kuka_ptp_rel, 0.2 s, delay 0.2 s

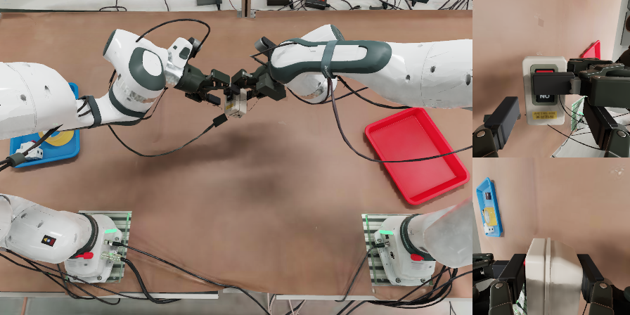R joints 24 17 25 -117 59 155 -5, 431 42 225, 1 70 -71, 1 -71 -70, 55. L joints -19 -1 -21 -133 -73 144 17, 404 61 260, 2 -72 -69, -2 -69 72, 77. Camera -51 21 1033, 31 2 -95, 0 -100 -2

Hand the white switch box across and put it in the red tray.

R: PTP_REL {A1 -1.63, A2 -4.45, A3 -1.95, A4 -5.34, A5 -2.16, A6 -2.42, A7 -1.63}
R: GRIP(14.9)
L: PTP_REL {A1 2.69, A2 -3.14, A3 2.87, A4 -3.61, A5 5.15, A6 -2.53, A7 5.59}
L: GRIP(76.8)
